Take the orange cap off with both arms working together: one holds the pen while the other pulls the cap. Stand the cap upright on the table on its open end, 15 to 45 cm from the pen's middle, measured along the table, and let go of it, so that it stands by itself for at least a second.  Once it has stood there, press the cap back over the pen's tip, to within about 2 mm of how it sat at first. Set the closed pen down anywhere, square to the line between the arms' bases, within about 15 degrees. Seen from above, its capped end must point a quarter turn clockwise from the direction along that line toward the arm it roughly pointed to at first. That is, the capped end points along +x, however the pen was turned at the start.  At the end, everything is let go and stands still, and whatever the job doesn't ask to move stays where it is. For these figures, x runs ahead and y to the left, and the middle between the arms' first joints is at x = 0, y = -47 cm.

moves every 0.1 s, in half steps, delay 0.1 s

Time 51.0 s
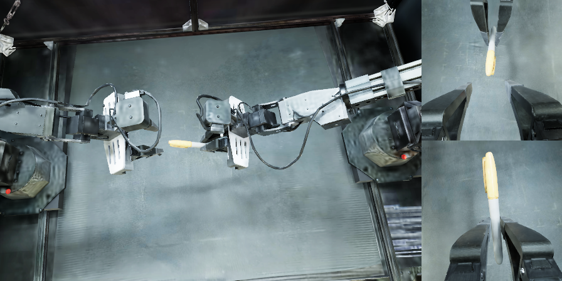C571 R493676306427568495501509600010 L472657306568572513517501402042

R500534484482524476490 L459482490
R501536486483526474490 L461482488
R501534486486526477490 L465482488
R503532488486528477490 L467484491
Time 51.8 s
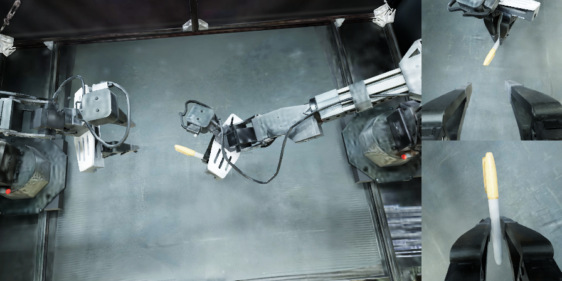C571 R495690304451587503544522587010 L462650305567573513518501402042

R506524497498534482490 L493496491
R506522499500536482490 L497496494
R506520501502536484490 L499498492
R506520503504536484490 L499500492
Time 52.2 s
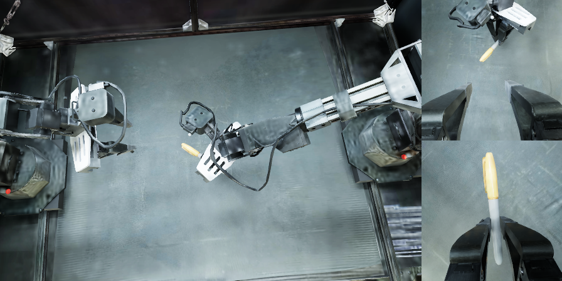C571 R497696304464593511566517573010 L461650305567573513518501402042

R508516505505538486490 L499500494
R508516505505538486490 L499500494
R508514505509540489490 L499500492
R507512507511540491490 L499500494
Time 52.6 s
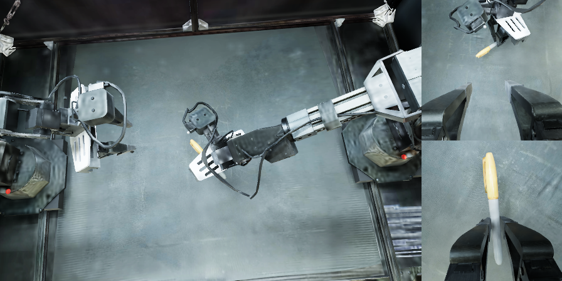C571 R499700306477595521584509553010 L461650305567573513517501402042

R509510507513540493490 L499500494
R507506509515540493490 L499500494
R507508511517540496490 L499500494
R507510509516538498490 L499500492
